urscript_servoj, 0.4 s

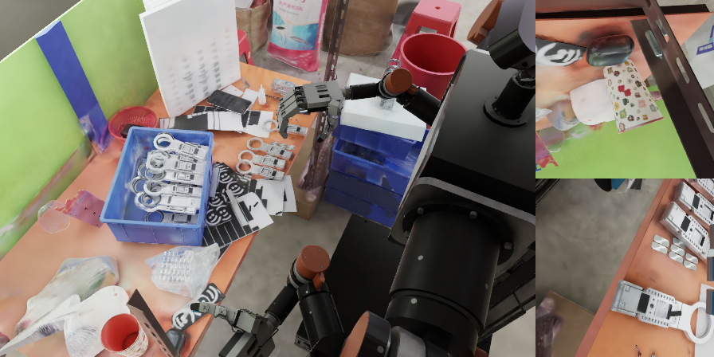R joints 105 -87 -91 -96 -119 -41 133, 427 -240 70, -5 15 -99, -100 -2 5, 88, tips -100 -50 144, -131 -157 145, -102 -172 142, -74 -188 139. L joints -96 -87 -40 89 95 -130 31, 386 485 148, 94 2 -33, -13 95 -30, 144, tips -105 35 147, -157 205 127, -127 222 126, -95 234 127. Camera 128 617 1039, 28 -53 -80, -88 -47 0
servoj([1.8318, -1.5168, -1.5806, -1.6785, -2.0737, -0.7117, 2.3137]) # right
rq_move(96) # right
set_thumb([-0.100, -0.050, 0.144]) # right
set_index([-0.131, -0.157, 0.145]) # right
set_middle([-0.102, -0.172, 0.142]) # right
set_ring([-0.074, -0.188, 0.139]) # right
servoj([-1.6777, -1.5128, -0.7047, 1.5450, 1.6633, -2.2745, 0.5372]) # left
rq_move(1) # left
set_thumb([-0.105, 0.035, 0.147]) # left
set_index([-0.157, 0.205, 0.127]) # left
set_middle([-0.127, 0.222, 0.126]) # left
set_ring([-0.095, 0.234, 0.127]) # left

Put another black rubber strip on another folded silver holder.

servoj([1.8630, -1.5449, -1.5691, -1.6791, -2.0608, -0.7891, 2.2878]) # right
rq_move(92) # right
set_middle([-0.101, -0.171, 0.142]) # right
set_ring([-0.073, -0.188, 0.139]) # right
